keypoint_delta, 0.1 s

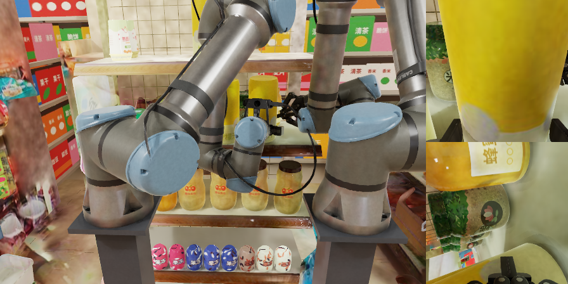R 217 305 1032, -79 42 45, 29 90 -34, 1. L 157 331 985, 25 27 93, 97 0 -26, 87. Camera 380, -1 36 93, 100 2 0

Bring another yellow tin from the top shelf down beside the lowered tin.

R498502500500504497497496500 L500502500463497510540498489
